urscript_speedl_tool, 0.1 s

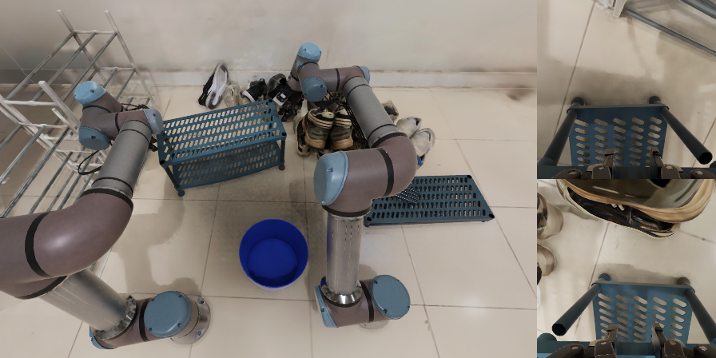R 45 746 827, -28 96 6, 29 14 -95, 36. L -476 742 669, 18 96 20, -30 -14 94, 36. Camera 1000, -2 83 56, 100 2 0

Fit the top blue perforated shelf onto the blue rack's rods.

speedl(in_tool([0.001, 0.001, 0.005, 0.00, 0.00, 0.00]), a=5) # right
rq_move(153) # right
speedl(in_tool([0.002, 0.000, 0.007, 0.00, 0.00, 0.00]), a=5) # left
rq_move(152) # left
